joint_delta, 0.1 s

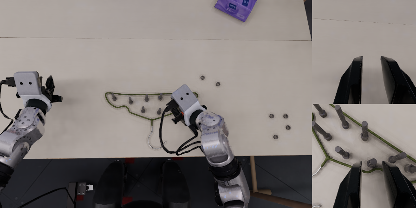R joints -38 -19 21 -15 -2 82 42, 330 -42 55, 42 47 -78, 74 -67 -1, 24. L joints -6 74 -17 -6 -84 11 26, 339 334 94, 85 21 -48, 24 -97 0, 22. Camera 151 24 719, 26 -1 -97, 15 -99 5

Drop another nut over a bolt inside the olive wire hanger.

R498498499496502500504501 L500500500500500500500501
